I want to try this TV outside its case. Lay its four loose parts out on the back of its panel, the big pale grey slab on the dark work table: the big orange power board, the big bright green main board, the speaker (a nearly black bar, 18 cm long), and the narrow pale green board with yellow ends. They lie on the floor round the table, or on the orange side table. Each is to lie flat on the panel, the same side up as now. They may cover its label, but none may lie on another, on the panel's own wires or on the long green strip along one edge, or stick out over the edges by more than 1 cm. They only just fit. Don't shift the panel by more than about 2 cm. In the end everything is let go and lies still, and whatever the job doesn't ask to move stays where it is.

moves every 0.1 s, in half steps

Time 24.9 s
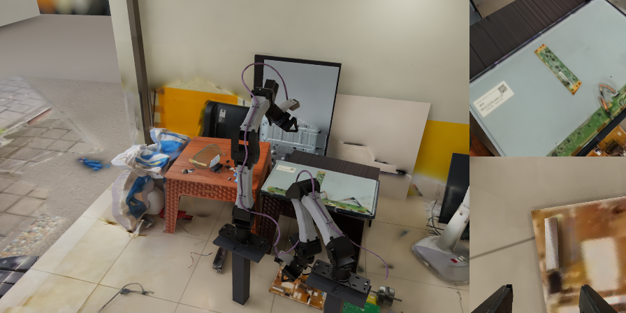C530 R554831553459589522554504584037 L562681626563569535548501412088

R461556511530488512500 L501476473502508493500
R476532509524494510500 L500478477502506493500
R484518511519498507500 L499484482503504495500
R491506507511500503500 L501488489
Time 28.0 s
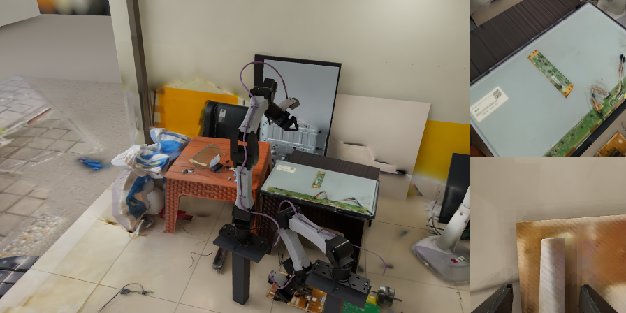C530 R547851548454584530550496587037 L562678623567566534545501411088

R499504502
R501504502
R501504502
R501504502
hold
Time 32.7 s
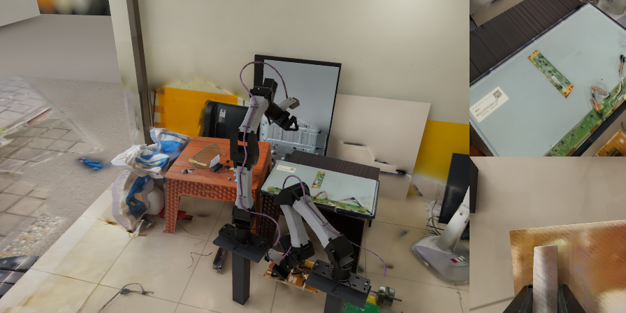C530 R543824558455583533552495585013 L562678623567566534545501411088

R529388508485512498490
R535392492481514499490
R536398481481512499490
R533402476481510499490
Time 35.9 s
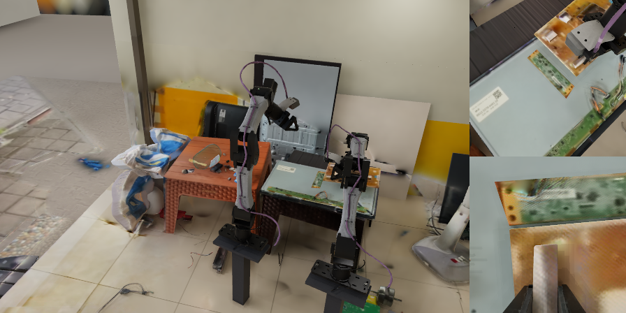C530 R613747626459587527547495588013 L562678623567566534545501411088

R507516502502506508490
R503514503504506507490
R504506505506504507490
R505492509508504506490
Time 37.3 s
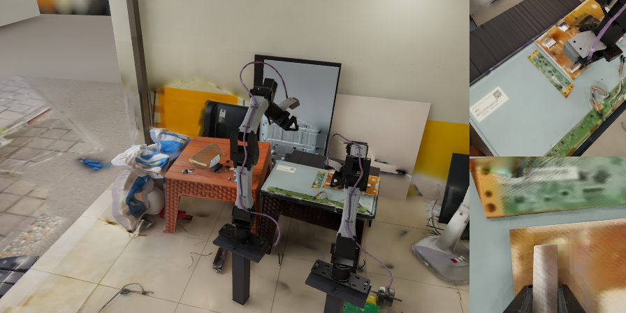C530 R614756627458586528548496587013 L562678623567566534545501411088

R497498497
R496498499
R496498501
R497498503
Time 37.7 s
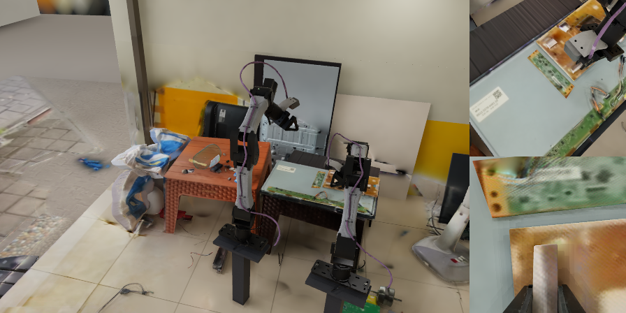C530 R614755627456586527549497587013 L562678623567566534545501411088

hold
hold
R500506500
R500506500
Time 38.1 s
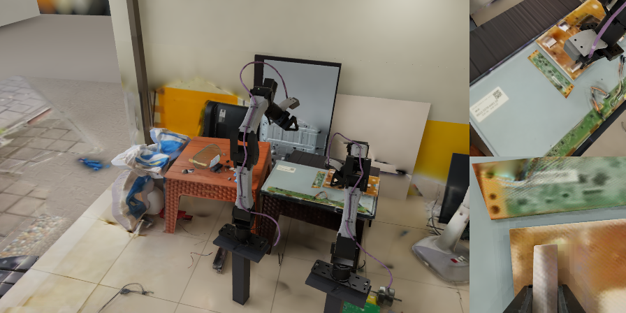C530 R614755627456586527549497587013 L562678623567566534545501411088

R500504500
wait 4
R498498501
R496500501
R494500502
R494500502
R494500502
R492500502
R492500502
R492502500500498500490
R492502500
R492502500
R492502502
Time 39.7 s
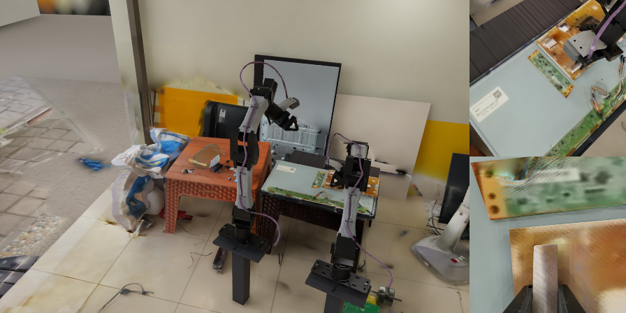C530 R614756627456586527549498587013 L562678623567566534545501411088

R494500502
R496502499
hold
hold
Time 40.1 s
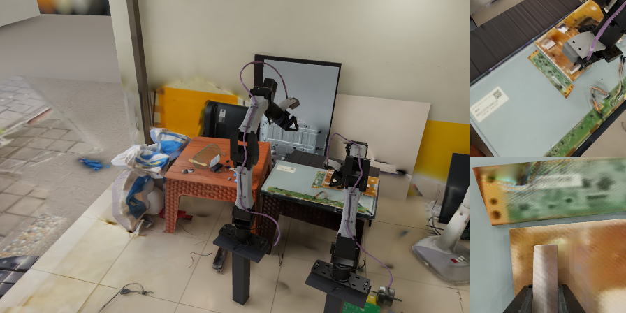C530 R613756627456586527548497588013 L562678623567566534545501411088

hold
hold
hold
hold
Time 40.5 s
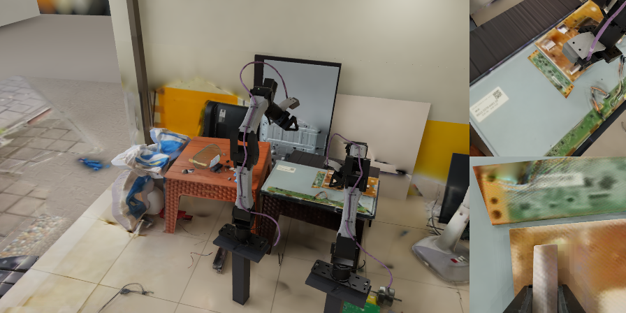C530 R613756627456586527548498588013 L562678623567566534545501411088

R501506496498500501516 L489512497
R500514494496500499516 L478524494498500501500
R501512498496500499513 L456562490490496503500
R501512496494502500500 L438582486487494504500
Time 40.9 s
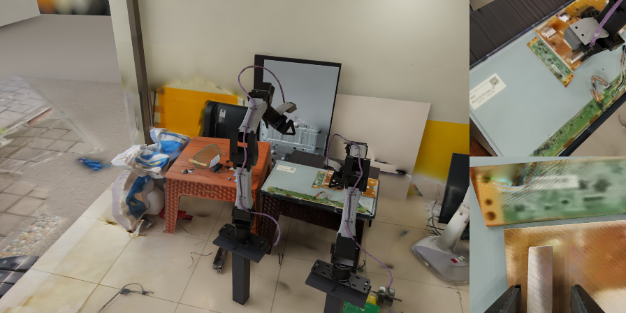C530 R613756628456585528548496588027 L557685623564570532548497412088

R507488494492504502500 L426606481485492504495
R512466492492508502500 L422614480486492502495
R514398482499514502508 L419624479488492501494
R508348462502518506508 L421624478490492501500
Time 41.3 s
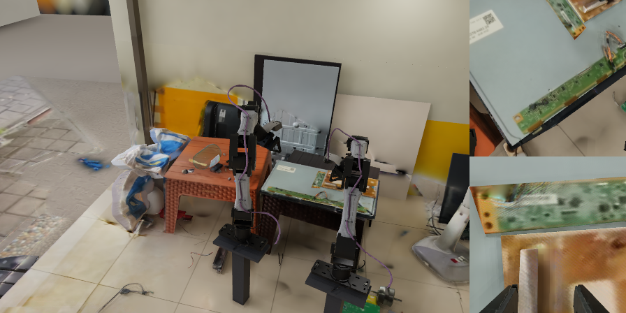C530 R614747630457585532548492587032 L542707619558577527557486419082

R509352442493530510517 L424622480494490500500
R515354434489538511513 L424622480494490500500
R518352422488550516519 L424624480498488501495
R520360417489556520513 L424626480500488500495
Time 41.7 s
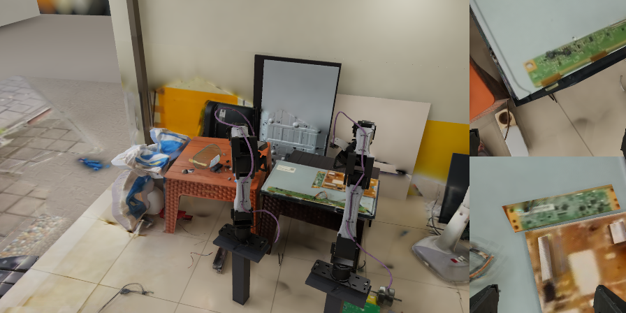C530 R616723622461583540562492578056 L527730615554581525566479428078

R521362413494562522518 L425628475502486501494
R521354413502566522512 L423626476505486503500
R520350415510570522519 L423628476505484505495
R522348423518572520513 L421632478506482507500
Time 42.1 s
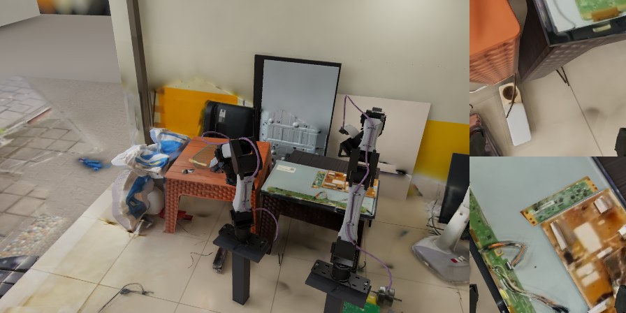C530 R618699607468578553583495556080 L514752610549582529575477438072

R522362431520570519513 L421640477503480512500
R524376437522568519507 L418644475504478515500
R525414456517556516500 L417644480504476522500
R527444470510546514500 L415644484503474524500
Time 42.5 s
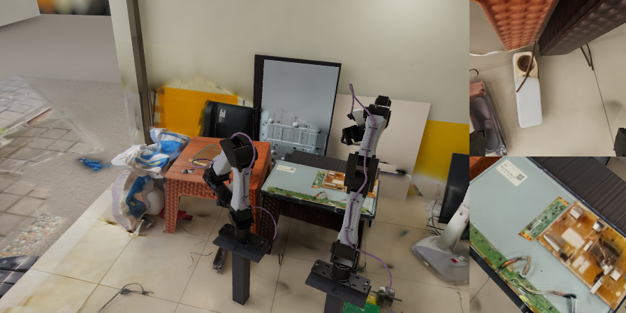C530 R619678596480568571595495532089 L502775603541585532585477452071

R526476491505532511500 L418642496500474529500
R526498503500522508500 L418638504499474534500
R524508506497516505500 L426634519496474537500
R520504505499512502500 L430628532494472539500
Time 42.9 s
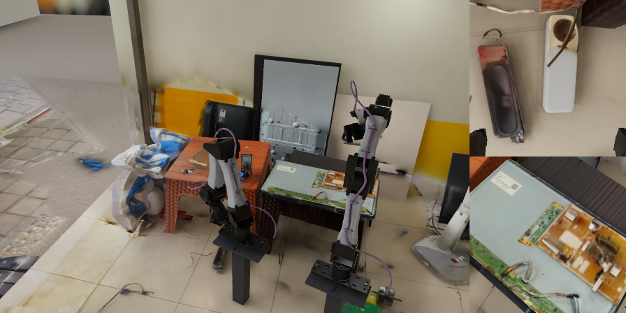C530 R620676595482566573597499525089 L493799601527591530592484464071

R519502503498512501500 L440624544494474537500
R519502503498510501500 L445618557496476537500
R518504503498508501500 L456608556498480530500
R511502503 L467600545498482523500
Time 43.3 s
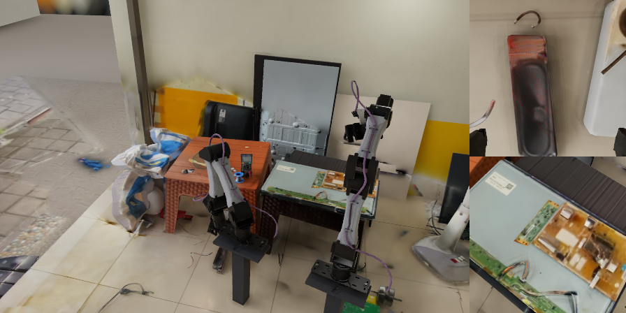C530 R622677595485567573598499521089 L487819609512596527596496472071

R505502505 L478584525498486515500
R503502503 L488574508499488511500
R501502504 L494550493498492507500
R501502504 L501534487497494503500
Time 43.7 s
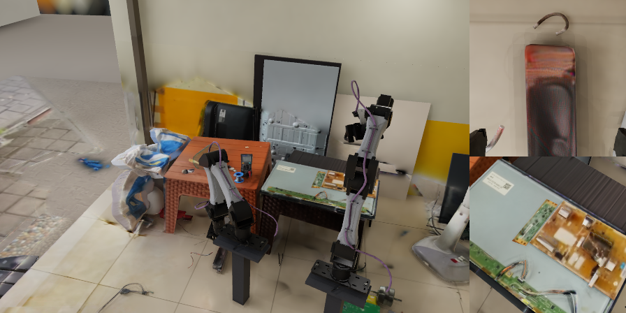C530 R622677595485567573598499520089 L484831612505596528597501477071

L503516487
L505510488
L508508483
L509508479
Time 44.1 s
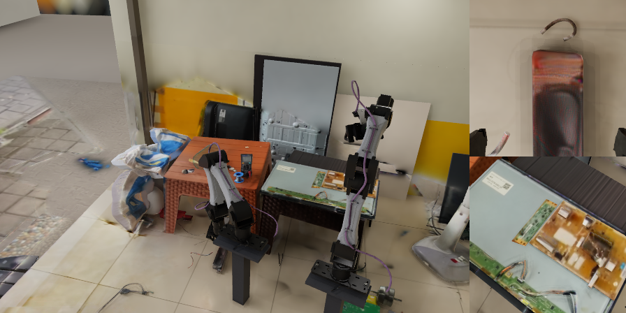C530 R622677596485567573598499520089 L483831614504595530597503478071

L510508476494500500500
L510508476494500500500
L511508478494500500500
L508504485
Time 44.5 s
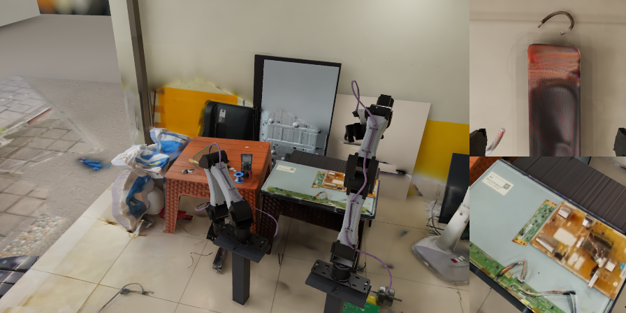C530 R622677596485567573598499520089 L484832612504596528597503477071

L504502491
hold
hold
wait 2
L500512500
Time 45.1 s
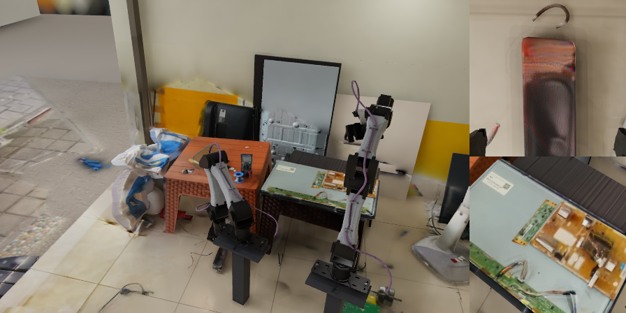C530 R622677596485567573598499520089 L485832611504596527597502477071

L501522498
L502536499499498498494
L497542505500498500494
L493544512502498501492
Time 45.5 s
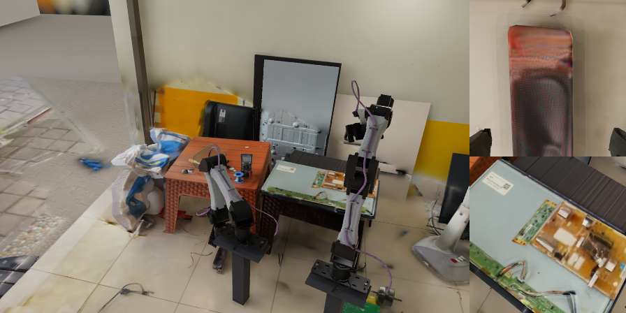C530 R622677596485567573598499520089 L485839610505597525598501478064

L494546514504500501495
L495542512502500501495
L496538509
L496528509
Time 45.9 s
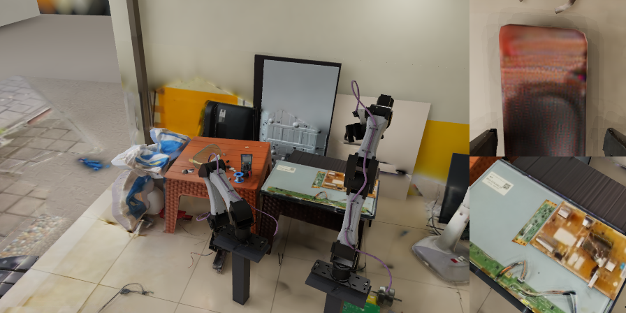C530 R622677596485567573598499520089 L485846610505597526598501478059

L496524509
L496516509
L498510507
L500504506502500501460
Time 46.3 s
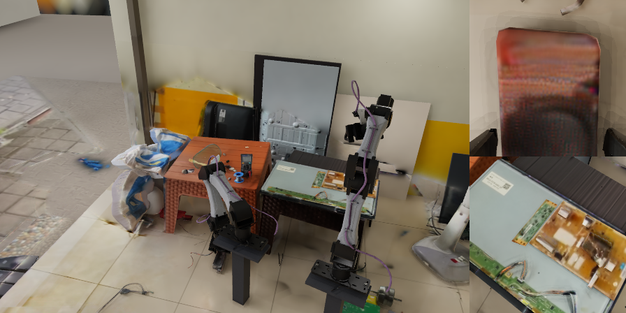C530 R622677596485567573598499520089 L484849611504596526598502478051

L498500507502500501460
L499500504502500499460
L499500504502500499460
L498478509502500499460
